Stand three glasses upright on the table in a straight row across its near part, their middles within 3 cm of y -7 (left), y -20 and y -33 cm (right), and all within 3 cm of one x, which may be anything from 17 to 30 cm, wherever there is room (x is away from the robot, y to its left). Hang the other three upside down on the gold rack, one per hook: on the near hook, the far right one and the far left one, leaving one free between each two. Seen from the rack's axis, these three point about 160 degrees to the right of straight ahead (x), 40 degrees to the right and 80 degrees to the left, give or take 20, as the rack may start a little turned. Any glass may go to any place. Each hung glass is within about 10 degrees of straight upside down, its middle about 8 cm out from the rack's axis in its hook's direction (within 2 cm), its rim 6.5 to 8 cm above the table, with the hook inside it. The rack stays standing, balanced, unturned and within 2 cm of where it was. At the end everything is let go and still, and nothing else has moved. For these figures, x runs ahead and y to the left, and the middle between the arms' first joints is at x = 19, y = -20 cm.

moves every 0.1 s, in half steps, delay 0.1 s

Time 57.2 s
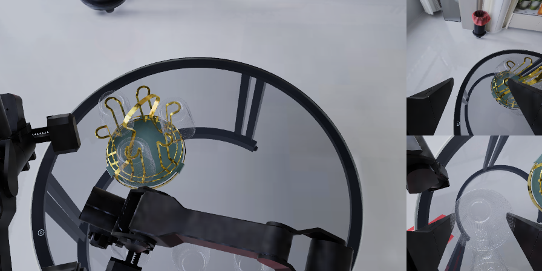C562 R470716302473596509528499596074 L429671342485568572598500520082

R495502490
hold
hold
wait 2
R498518500
R498538500
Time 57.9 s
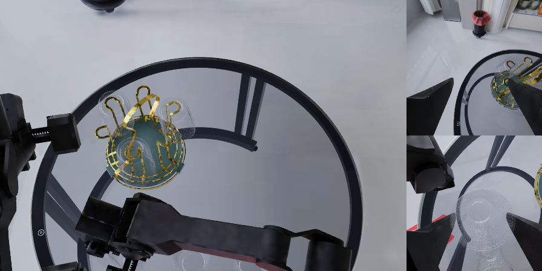C562 R469717299472596509527499596074 L429671342485568572598500520082

R502540500
R502528500
R500514500500500500514
R500508500500500498513
R500502500500500500512
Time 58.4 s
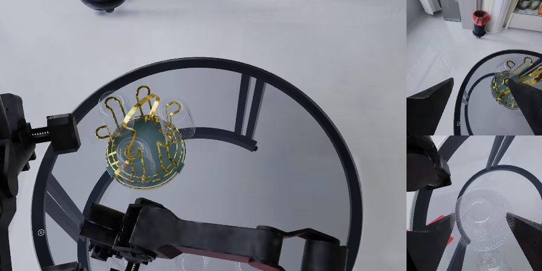C562 R468724299472596509526499596081 L429671342485568572598500520082

hold
R502472500
R502442500
R520418495
R541414489
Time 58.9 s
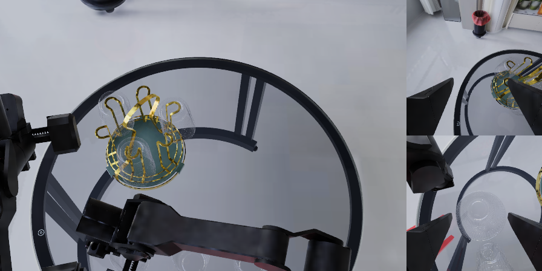C562 R469716299472596509526499596086 L429671342485568572598500520082

R567420481
R584428476
R577450478
R559466484
R529486490
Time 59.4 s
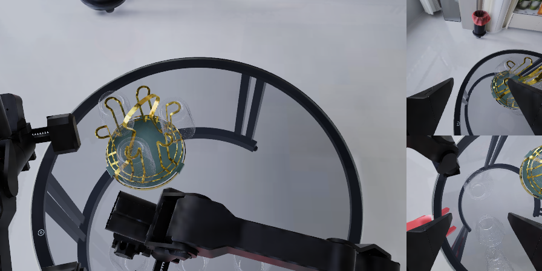C562 R486698294471595509526499596086 L429671342485568572598500520082

R510496497
hold
hold
hold
hold
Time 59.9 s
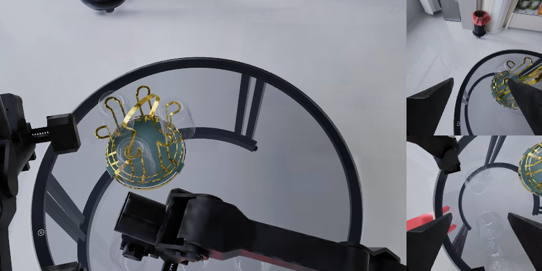C562 R487697294471595509526499596086 L429671342485568572598500520082

hold
hold
hold
hold
hold
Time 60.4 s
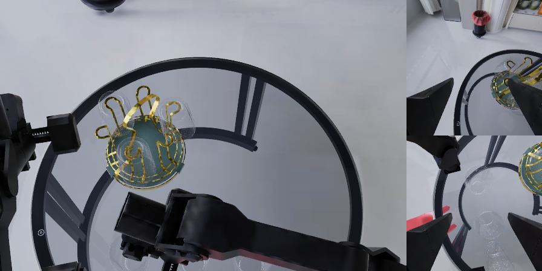C562 R488697294471595509526499596086 L429671342485568572598500520082

hold
hold
hold
hold
hold
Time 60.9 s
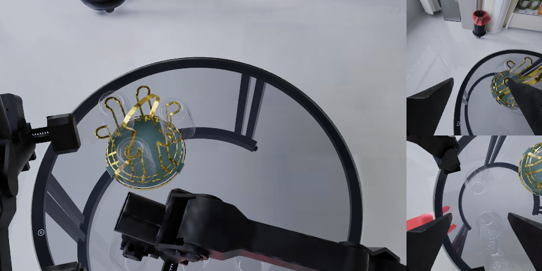C562 R488697294471595509526499596086 L429671342485568572598500520082

done
